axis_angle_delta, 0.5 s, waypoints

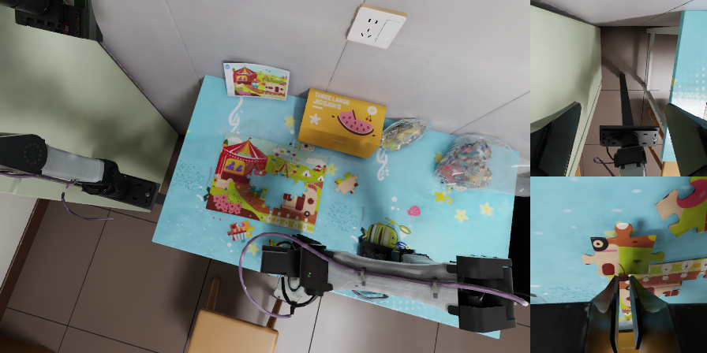R -15 -141 45, -1 2 -100, 12 99 1, 10. L 281 442 303, 48 -2 -88, 1 -100 2, 87. Camera -10 -35 832, 18 5 -98, 26 -97 0

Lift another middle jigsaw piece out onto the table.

right position: -1.1 -2.1 -1.2; rotation: -0.08 -0.02 -1.00 7.0; gripper: 0.6
left position: 0.0 0.0 0.0
